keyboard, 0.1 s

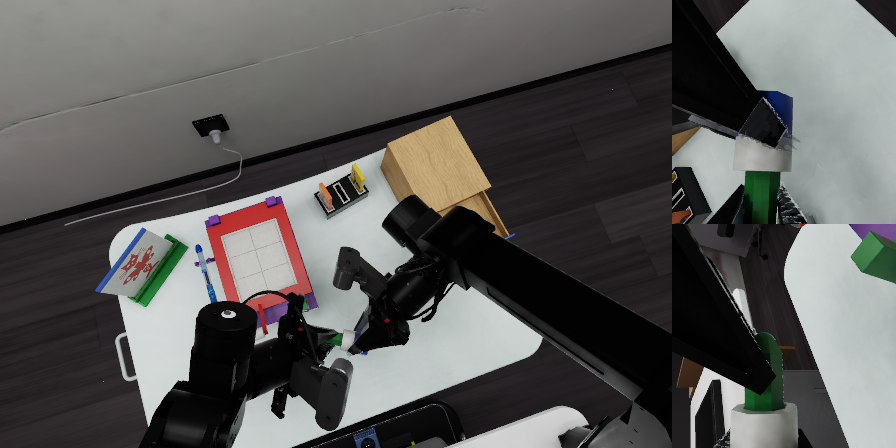R 38 629 -22, -64 43 -64, 9 87 49, 28. L -5 624 -19, 69 67 26, -17 50 -85, 17. Camera 807, 1 97 23, 100 -1 0

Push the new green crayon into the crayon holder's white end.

R> f1 x11 L> x14
